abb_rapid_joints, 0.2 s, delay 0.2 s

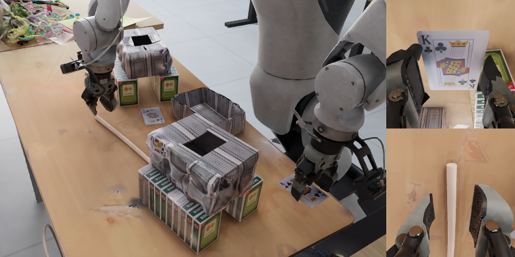R joints 1 -66 -27 -70 148 44 -56, 465 -196 43, 3 -17 -98, -98 -22 1, 36. L joints 123 42 -79 -124 -143 13 14, 246 362 113, 2 -6 -100, 100 9 2, 52. Camera 745 679 630, -46 -67 -58, -84 53 5
T_ROB_R: MoveAbsJ [1.1,-65.7,-27.3,-70.4,147.6,44.2,-55.6], vmax, fine, tool0;
T_ROB_R: g_MoveTo 35.8;
T_ROB_L: MoveAbsJ [122.8,42.3,-78.9,-124.3,-142.9,13.2,13.8], vmax, fine, tool0;
T_ROB_L: g_MoveTo 51.7;

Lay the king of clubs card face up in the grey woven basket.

T_ROB_R: MoveAbsJ [4.0,-63.0,-26.7,-75.7,137.6,53.3,-47.7], vmax, fine, tool0;
T_ROB_R: g_MoveTo 39.1;
T_ROB_L: MoveAbsJ [126.9,43.9,-86.5,-139.7,-144.7,2.9,26.2], vmax, fine, tool0;
T_ROB_L: g_MoveTo 47.2;
